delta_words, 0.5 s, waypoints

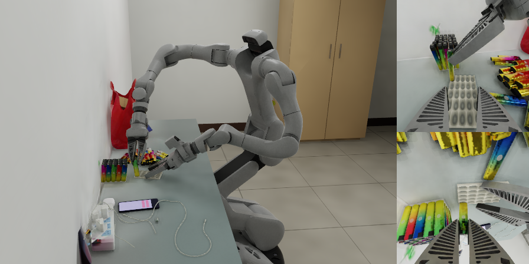R -284 751 1663, -1 71 -71, 99 -9 -10, 19. L -225 807 1673, -85 52 9, 11 0 99, 66. Base. Camera 826, 0 34 94, 100 0 0

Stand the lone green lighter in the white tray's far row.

R left 3 down 3 away 1 tipaway 1 close 6 L right 1 away 1 tipaway 0 close 5 B500500500
